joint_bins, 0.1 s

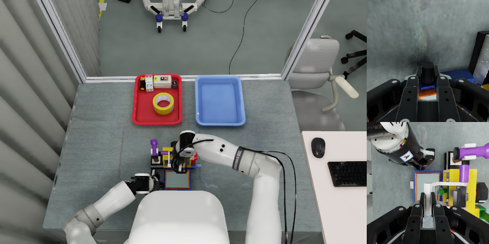R joints -79 -13 88 -80 13 -25 66, 402 12 208, -2 26 -97, 100 2 -2, 13. L joints -31 23 -57 -85 104 37 54, 372 83 25, 25 -25 -93, 97 2 26, 19. Camera -14 -23 1292, 49 0 -87, 1 -100 0

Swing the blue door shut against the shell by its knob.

128 128 128 128 128 128 128 0 130 130 129 119 126 124 132 46
